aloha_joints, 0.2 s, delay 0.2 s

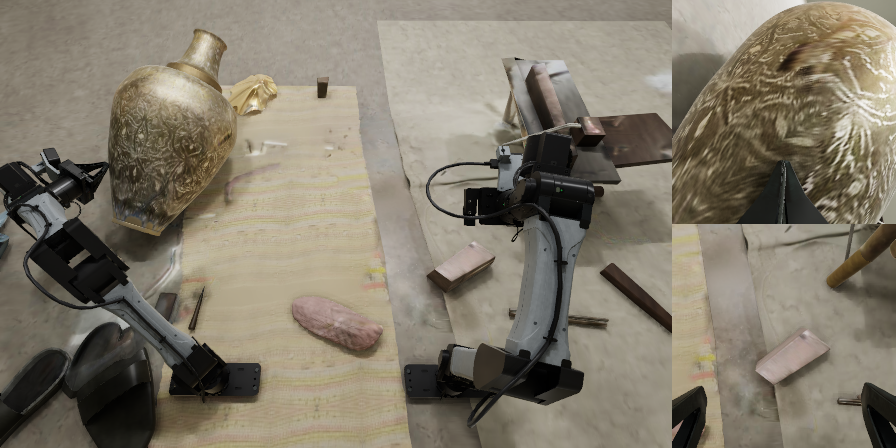R joints -13 76 97 -84 -6 -11, 271 -312 309, 47 -1 -88, -2 -100 0, 98. L joints 49 133 113 -26 68 -27, 473 582 189, 87 -40 -27, 9 -40 91, 0. Camera -139 -10 950, 51 1 -86, 1 -100 0
[0.863, 2.328, 1.980, -0.461, 1.187, -0.465, 0.00, -0.226, 1.325, 1.700, -1.462, -0.098, -0.184, 1.00]

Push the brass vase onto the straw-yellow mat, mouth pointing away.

[0.861, 2.588, 2.067, -0.094, 1.304, -0.866, 0.00, -0.226, 1.325, 1.700, -1.462, -0.098, -0.184, 1.00]
